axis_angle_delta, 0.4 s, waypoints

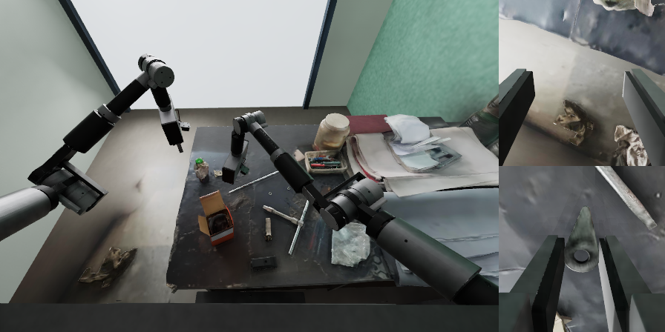R 627 69 52, 4 12 -99, -95 31 0, 14. L 666 262 206, 0 1 -100, -93 -36 0, 39. Base. Head 0 52. Camera 146 1 743, 62 0 -79, 0 -100 0

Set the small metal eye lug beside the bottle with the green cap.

right position: 0.0 0.0 0.0; gripper: 0.0
left position: 0.0 0.0 0.0; rotation: 0.06 0.86 -0.51 0.2; gripper: 3.7
base: -0.1 1.9 0.0
head: 0.0 -0.1
